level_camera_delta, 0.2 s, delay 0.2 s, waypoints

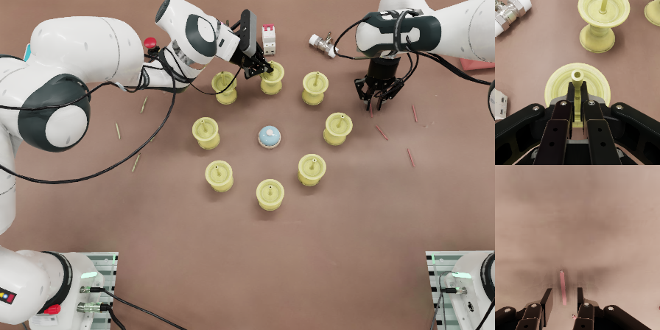R 334 1031 532, 0 91 -42, 100 -1 -2, 31. L 23 957 622, 71 71 -1, -1 0 -100, 8. Camera 1051, -4 95 32, 100 4 0

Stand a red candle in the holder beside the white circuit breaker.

R498508498500499501501 L498502500499499500492
